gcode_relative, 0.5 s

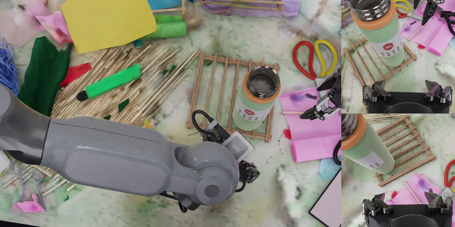R 507 -323 103, 2 39 -92, 82 -53 -20, 89. L 397 -158 104, 42 -28 -86, -70 -71 -11, 89. Camera 121 -28 1081, 34 1 -94, 3 -100 0

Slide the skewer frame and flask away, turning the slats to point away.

M2
